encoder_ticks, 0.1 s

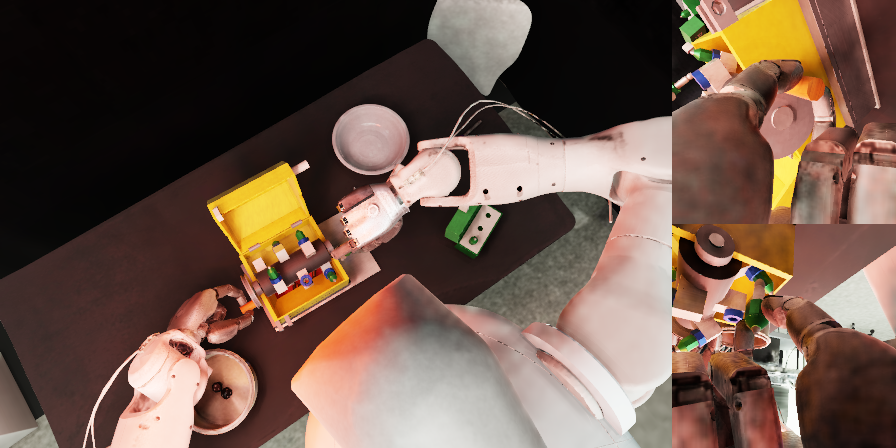R joints 76 -66 -1 114 -127 -14 29, 326 -90 177, 5 39 -92, -44 -82 -37, 14, tips -48 -82 194, -46 -104 195, -28 -77 96, -8 -81 89, 10 -88 81. L joints 55 -67 16 107 -75 15 -12, 371 125 92, -30 -57 -76, 93 0 -37, 15, tips -49 81 192, -48 104 192, -29 79 95, -10 81 92, 9 87 81. Camera 188 45 1038, 22 -17 -96, -61 -79 0
2910,1302,2036,3345,600,1888,2375,14,-48,-82,194,-46,-104,195,-28,-77,96,-8,-81,89,10,-88,81,2673,1285,2232,3269,1197,2221,1908,15,-49,81,192,-48,104,192,-29,79,95,-10,81,92,9,87,81

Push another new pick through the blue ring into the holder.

3029,1422,1965,3333,609,1972,2352,0,-48,-82,194,-46,-104,195,-28,-77,96,-8,-81,89,10,-88,81,2673,1285,2233,3270,1198,2220,1906,0,-49,81,192,-48,104,192,-29,79,95,-10,81,92,9,87,81
